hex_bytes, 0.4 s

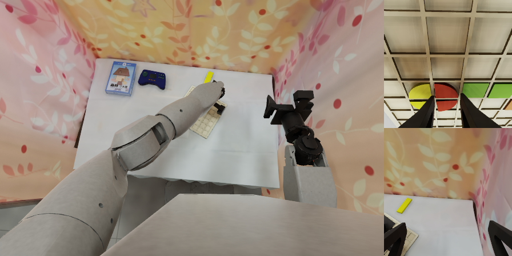R 310 591 280, 2 38 92, 100 0 -2, 89. L 51 920 400, -23 97 11, -51 -2 -86, 27. Base. Head 0 74. Camera 942, 0 96 28, 100 0 0

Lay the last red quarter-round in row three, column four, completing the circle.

80080080080080080002C8197F77E8800800800AC7800800800800800
